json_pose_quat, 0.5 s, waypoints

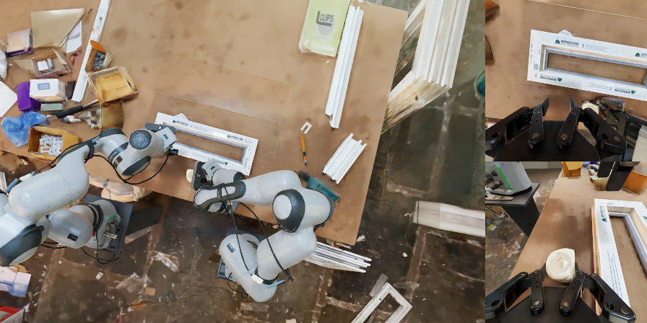R 276 -35 20, -5 63 -78, 100 6 -1, 62. L 348 94 137, 1 1 -100, 8 -100 -1, 52. Camera 254 -266 1436, 10 2 -99, 22 -97 1
{"right": {"position": [0.276, -0.035, 0.020], "rotation": [0.248, -0.647, -0.686, -0.225], "gripper": 0.062}, "left": {"position": [0.348, 0.094, 0.137], "rotation": [0.003, -0.999, -0.038, -0.005], "gripper": 0.052}}

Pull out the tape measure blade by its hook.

{"right": {"position": [0.275, -0.035, 0.017], "rotation": [0.247, -0.645, -0.687, -0.226], "gripper": 0.023}, "left": {"position": [0.353, 0.100, 0.143], "rotation": [0.002, -0.999, -0.038, -0.005], "gripper": 0.053}}
